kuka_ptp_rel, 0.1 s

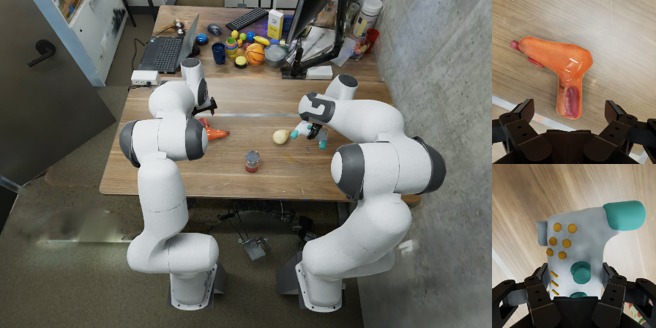R joints 4 9 -6 -128 14 140 56, 551 -242 178, 6 14 -99, -93 38 0, 59. L joints 1 33 -1 -100 0 133 111, 668 258 117, 0 -1 -100, -41 91 -1, 85. Camera -125 44 1156, 46 0 -89, 1 -100 1

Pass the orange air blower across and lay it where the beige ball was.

R: GRIP(19.2)
L: PTP_REL {A1 0.01, A2 0.00, A3 -0.03, A4 -0.01, A5 0.02, A6 0.02, A7 -0.05}
L: GRIP(84.5)
